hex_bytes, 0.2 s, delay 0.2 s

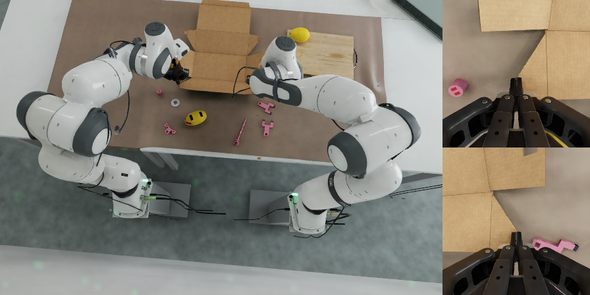R 166 1116 571, -16 99 2, 97 16 -17, 3. L -183 1112 607, 8 100 -3, 100 -8 -6, 3. Camera 1182, 1 97 26, 100 -1 0

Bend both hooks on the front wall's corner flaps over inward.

8037DF8046BC80B748FFA8018178029557F28C8FE9
